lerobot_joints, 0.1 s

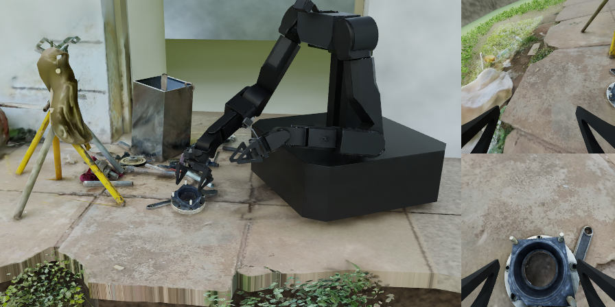R joints -30 6 42 -45 -17 10 24, 531 -40 100, 55 37 -74, 61 -79 6, 98. L joints -4 -12 -4 104 -6 -3 -32, 442 236 291, 92 1 -38, -12 -95 -30, 99. Camera 993 1683 878, -32 -88 -34, -94 34 0
{"right_j1.pos": -29.6, "right_j2.pos": 5.9, "right_j3.pos": 41.5, "right_j4.pos": -45.2, "right_j5.pos": -17.2, "right_j6.pos": 10.2, "right_j7.pos": 24.1, "right_grip.pos": 98, "left_j1.pos": -4.4, "left_j2.pos": -11.8, "left_j3.pos": -3.7, "left_j4.pos": 104.0, "left_j5.pos": -5.7, "left_j6.pos": -3.0, "left_j7.pos": -31.6, "left_grip.pos": 99}

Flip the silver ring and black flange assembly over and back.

{"right_j1.pos": -30.4, "right_j2.pos": 5.2, "right_j3.pos": 41.8, "right_j4.pos": -42.1, "right_j5.pos": -17.1, "right_j6.pos": 10.8, "right_j7.pos": 22.5, "right_grip.pos": 100, "left_j1.pos": -4.1, "left_j2.pos": -11.6, "left_j3.pos": -3.8, "left_j4.pos": 104.0, "left_j5.pos": -5.9, "left_j6.pos": -3.0, "left_j7.pos": -31.9, "left_grip.pos": 99}
